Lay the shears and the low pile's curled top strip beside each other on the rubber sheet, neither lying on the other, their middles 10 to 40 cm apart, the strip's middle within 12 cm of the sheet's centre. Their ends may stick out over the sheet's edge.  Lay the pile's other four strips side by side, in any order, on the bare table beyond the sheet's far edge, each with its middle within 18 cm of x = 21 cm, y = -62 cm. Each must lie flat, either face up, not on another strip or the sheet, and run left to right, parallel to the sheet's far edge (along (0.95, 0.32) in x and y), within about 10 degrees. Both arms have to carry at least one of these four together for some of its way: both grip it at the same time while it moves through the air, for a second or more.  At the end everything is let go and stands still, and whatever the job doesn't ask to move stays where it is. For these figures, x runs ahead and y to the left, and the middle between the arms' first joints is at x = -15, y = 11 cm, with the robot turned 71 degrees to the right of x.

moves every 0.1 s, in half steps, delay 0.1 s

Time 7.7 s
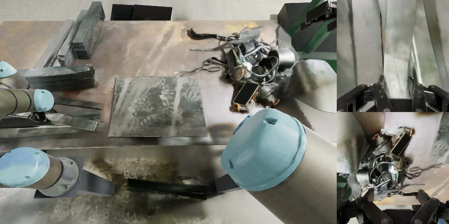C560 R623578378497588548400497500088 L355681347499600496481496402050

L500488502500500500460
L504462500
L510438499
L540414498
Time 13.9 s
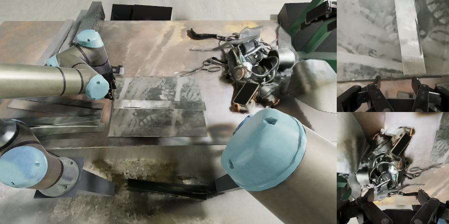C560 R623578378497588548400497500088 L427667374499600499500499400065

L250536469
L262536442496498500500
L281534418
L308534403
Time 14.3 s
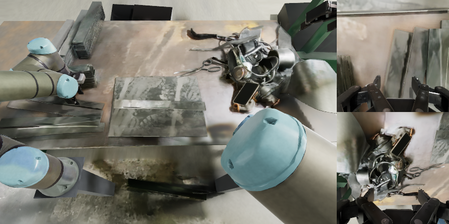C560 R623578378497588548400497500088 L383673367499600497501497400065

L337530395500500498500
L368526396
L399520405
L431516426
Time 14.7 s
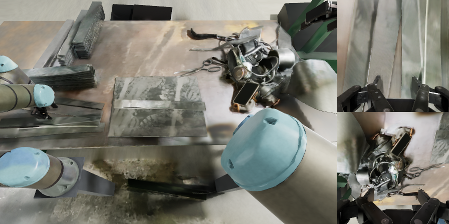C560 R623578378497588548400497500088 L354679349500600496501496400065

L459510454
L482504480
L495500494
hold
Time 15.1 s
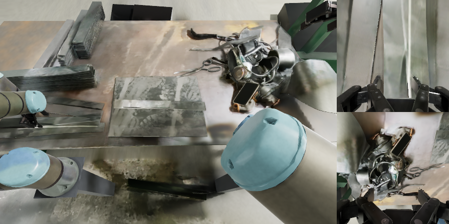C560 R623578378497588548400497500088 L347680341500600496501496400065

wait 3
L500502498
L500504500
L500506500
L500508500
L500508500
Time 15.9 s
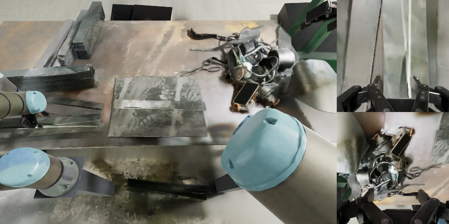C560 R623578378497588548400497500088 L347681341500600496501496400065

L500506500
L500506500
L500506500
L500508500
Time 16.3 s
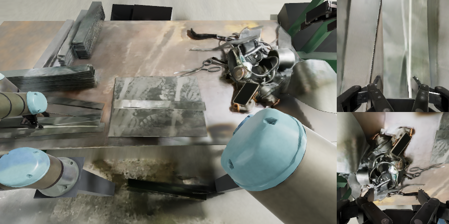C560 R623578378497588548400497500088 L347682341500600496501496400065

L500506500
L500506500
hold
hold
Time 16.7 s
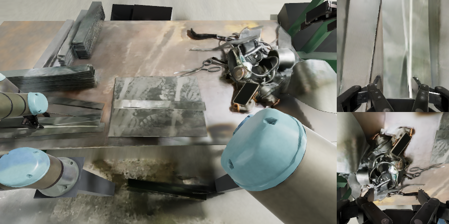C560 R623578378497588548400497500088 L347683341500600496501496400065

L500502500
hold
L500504500
hold
hold
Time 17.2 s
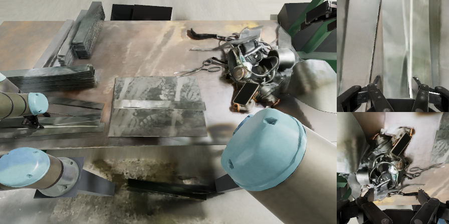C560 R623578378497588548400497500088 L347683341500600496501496400065

hold
hold
L500502500
hold
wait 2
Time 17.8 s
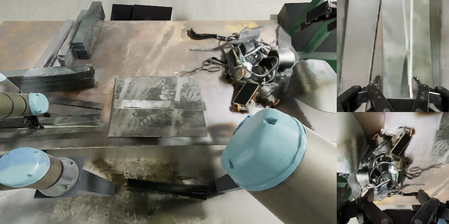C560 R623578378497588548400497500088 L347684341500600496501496400065

hold
L500498500
L500496498
L500494498
L500496500
L500494502
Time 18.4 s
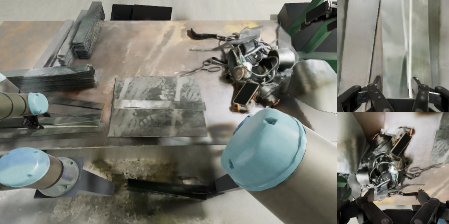C560 R623578378497588548400497500088 L347683341500600496501496400065

L500492502
L500492502
L500496502
hold
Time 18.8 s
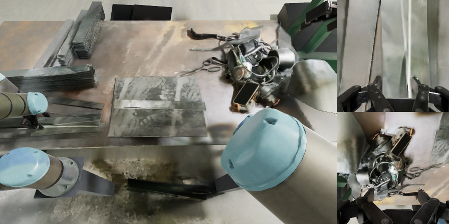C560 R623578378497588548400497500088 L347682341500600496501496400065

hold
L498500502
L498502502
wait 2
L500500500498500500460
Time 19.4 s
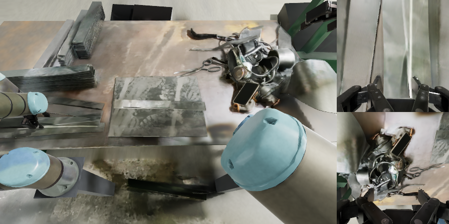C560 R623578378497588548400497500088 L347682341500600496501496400065

L500500500498500500460
L500500500498500500460
L500500500500500500460
L500494500500500500460
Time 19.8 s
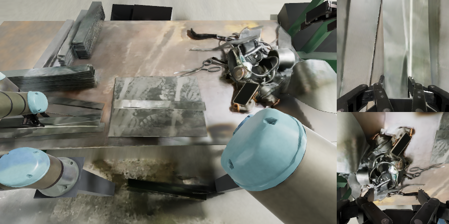C560 R623578378497588548400497500088 L347682342500600496501496400048

L500490500500500500460
L502462500
L502440504
L522414518
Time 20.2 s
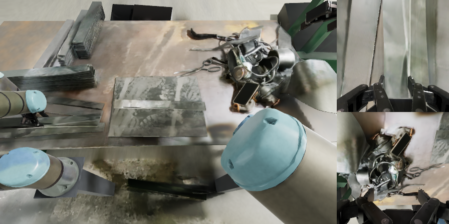C560 R623578378497588548400497500088 L347679341500600495501495400048

L541408532
L565408548
L573416553502500500490
L580426559
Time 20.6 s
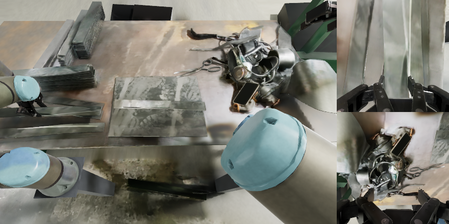C560 R623578378497588548400497500088 L355663347499600496501496400048

L582430559504500500490
L582432561
L584432560
L582432561
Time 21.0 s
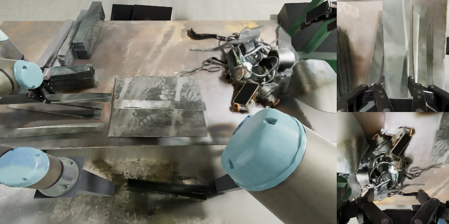C560 R623578378497588548400497500088 L369650358500600497501497400048

L582436559
L567446548
L556456541502500500490
L530478521
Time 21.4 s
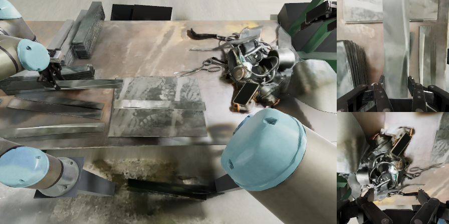C560 R623578378497588548400497500088 L383640368500600498501498400048

L515490509
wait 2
L502498504
L508492519
L516482543
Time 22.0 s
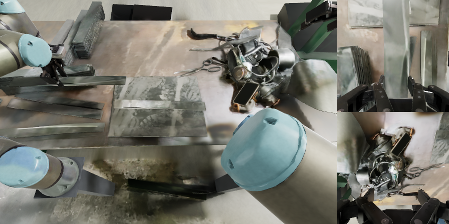C560 R623578378497588548400497500088 L386637370500600499501499400048

L526474568
L536470589
L546468610
L556468629502500500490
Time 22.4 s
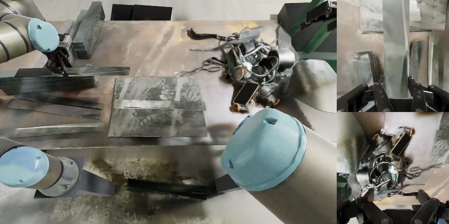C560 R623578378497588548400497500088 L390633383500600499501499400048

L564472645
L573480658
L578490667502500500490
L584502673
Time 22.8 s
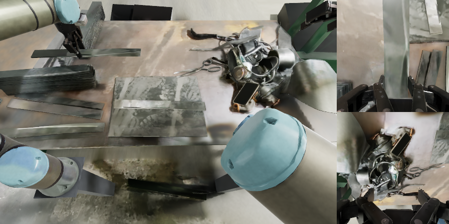C560 R623578378497588548400497500088 L402628409500600500501500400048

L589516676
L595530678502500500490
L594548672
L594560664
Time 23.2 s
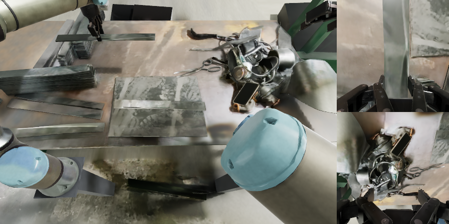C560 R623578378497588548400497500088 L418631441500600501501501400048

L593576654502500502490
L592588642
L588596628
L581600615502500500490
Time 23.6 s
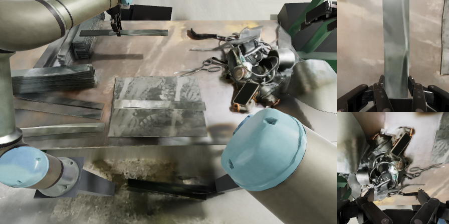C560 R623578378497588548400497500088 L435645469499600503501503400048

L573604598
L566602582
L558600567
L551592553502500500490
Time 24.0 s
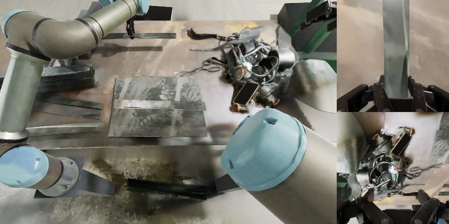C560 R623578378497588548400497500088 L448663486500600504501504400048

L540580540
L533566531
L524550520
L515532511
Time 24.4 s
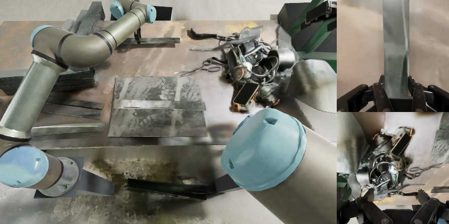C560 R623578378497588548400497500088 L455676494500600505501505400048

L506514503
L502504502
hold
hold
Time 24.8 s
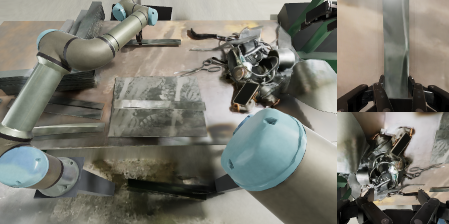C560 R623578378497588548400497500088 L456679495500600505501505400048

hold
L500508498
L500516498
L500518500
L502510502
L502506500500500500514
L500502500500500500511
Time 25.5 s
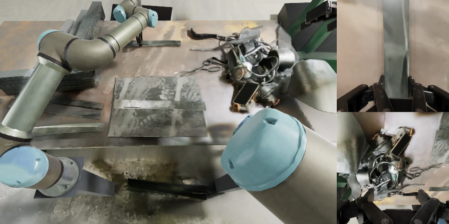C560 R623578378497588548400497500088 L456681495500600505501505400048

L500498500500500500511
L500492500
L495474492500500500505
L493454485500500500506
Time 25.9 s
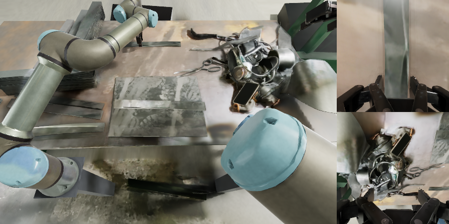C560 R623578378497588548400497500088 L456681494500600505501505400059

L480432462502500500505
L471428442
L463426423502502500500
L463428423
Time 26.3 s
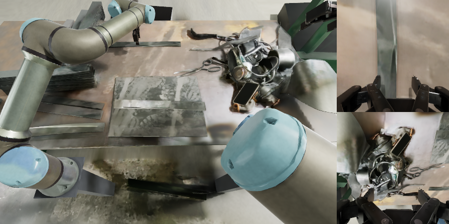C560 R623578378497588548400497500088 L452671487500600505501505400065

L460434421
L461436423
L468448437500502500500
L473458448
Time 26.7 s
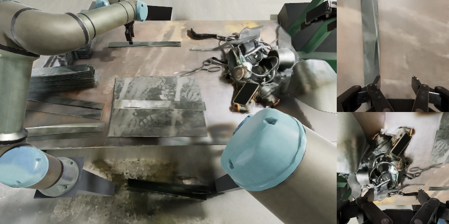C560 R623578378497588548400497500088 L445660473500600505500505400065

L485476473
L493486489
L500496502
hold
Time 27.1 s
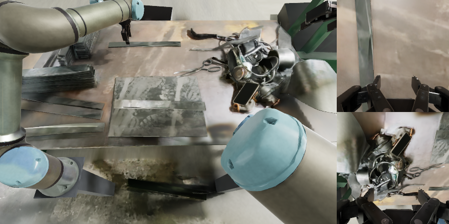C560 R623578378497588548400497500088 L443656468500600505499505400065

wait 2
L493496495
L476486482
L454468462502502500500
L430450442
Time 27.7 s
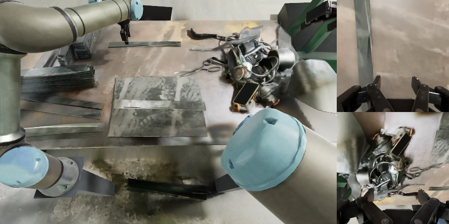C560 R623578378497588548400497500088 L441655466499600505499505400065

L412442418502504500500
L394440397502504500500
L382440374502506498500
L374446357
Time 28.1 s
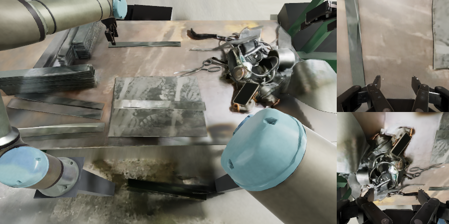C560 R623578378497588548400497500088 L424646451500600506497506400065

L372458339502504498500
L375474327502504500500
L381488318502506500500
L389500320
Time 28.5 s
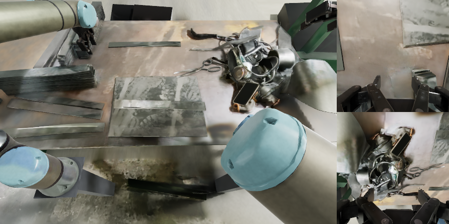C560 R623578378497588548400497500088 L402639422501600507494507400065

L399514323502504500500
L412524335
L428530354502504500500
L444532379
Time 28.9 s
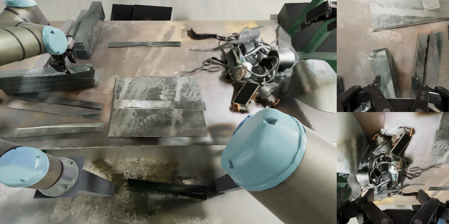C560 R623578378497588548400497500088 L384642390501600507492507401065

L459526409502504500500
L477518444
L490506475
L497500494
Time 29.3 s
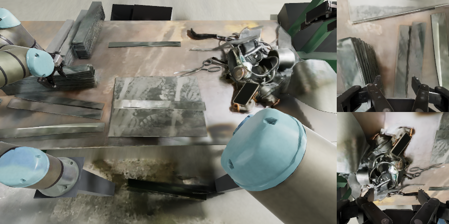C560 R623578378497588548400497500088 L377647375501600508490508401065

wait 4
L494510499
L476538496
L449574491
L426606479
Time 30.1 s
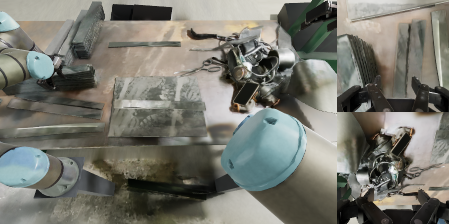C560 R623578378497588548400497500088 L374650374501600509490509401065

L412620464500502500500
L411620450
L418608441500504500500
L436584444
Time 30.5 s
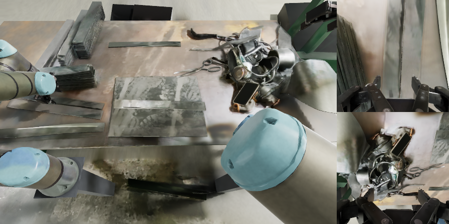C560 R623578378497588548400497500088 L359670368501600509489509401065

L458556458
L482524480
L495508494
hold
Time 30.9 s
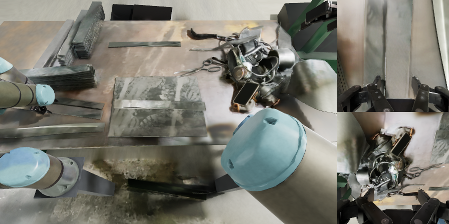C560 R623578378497588548400497500088 L352680362501600509488509401065

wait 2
L500510498
L500520498500502500500
L500520498
L500514498
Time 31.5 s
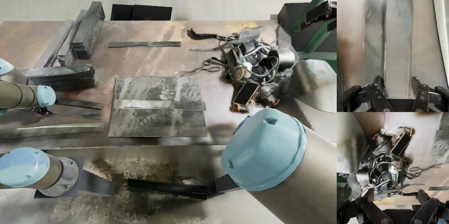C560 R623578378497588548400497500088 L352682361501600509488509401065

L500504498
hold
L500500500500500500460
L500498500500500500460
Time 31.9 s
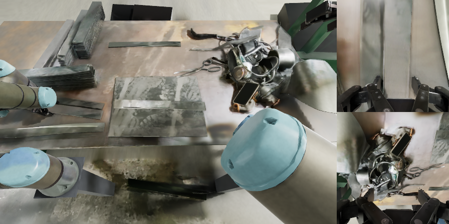C560 R623578378497588548400497500088 L352683361501600509487509401064

L500498500500500500460
L500498500500500500460
L500494502500500500460
L500488502500500500460
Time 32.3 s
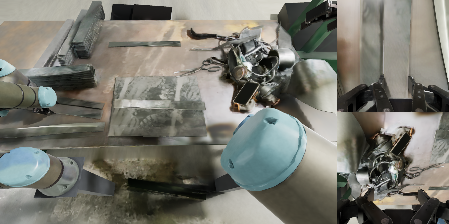C560 R623578378497588548400497500088 L352683361501600509487509401050

L502462502
L504440502
L527414510
L551406513500498500490
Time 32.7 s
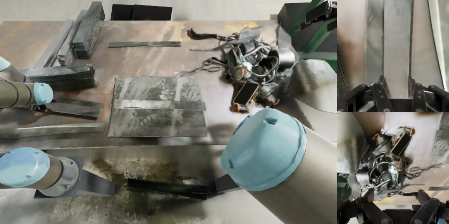C560 R623578378497588548400497500088 L353675361501600508487508401049

L578406521
L586416522498498500490
L595426525498498500490
L599430525
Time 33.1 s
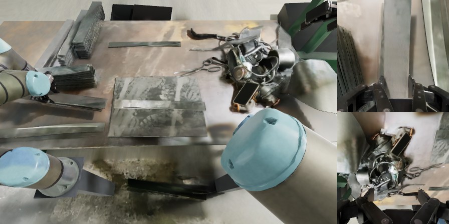C560 R623578378497588548400497500088 L366660364501600508488508401049

L601430525500496500490
L601430525
L599430525498496500490
L599434525
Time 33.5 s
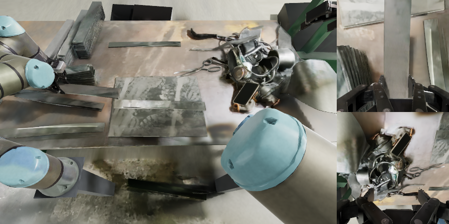C560 R623578378497588548400497500088 L384647369501600507491507401049

L582444520498496500490
L568456516
L535476509
L516490504
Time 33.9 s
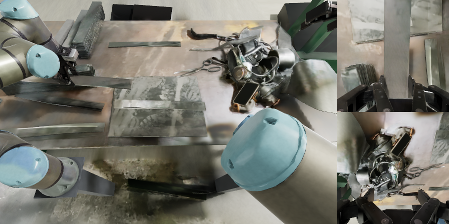C560 R623578378497588548400497500088 L398638372501600506492506400049

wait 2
L503498506
L512492525
L527482552
L546476580498498500490
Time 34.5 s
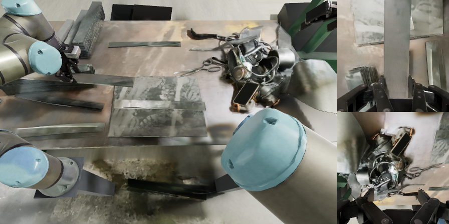C560 R623578378497588548400497500088 L401636375501600506492506400049

L560474607
L574478630498496500490
L586486649498496500490
L595498662496494500490
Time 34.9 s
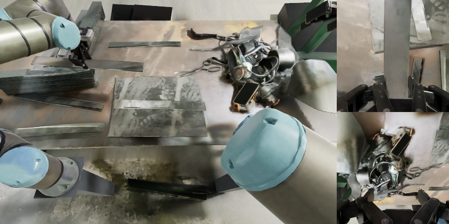C560 R623578378497588548400497500088 L412632395501600505494505400049

L603516673496494500490
L607536679496494500490
L609558679
L609576673496496500490
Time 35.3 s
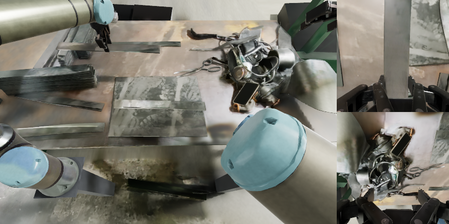C560 R623578378497588548400497500088 L430635426501600503498503400049

L604594663496494500490
L596608648496494500490
L589618632498494500490
L579622613
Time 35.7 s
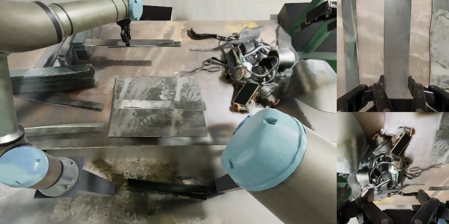C560 R623578378497588548400497500088 L448651455500600502501502400049

L567618596498496500490
L553608575496496500490
L543594556
L532574537
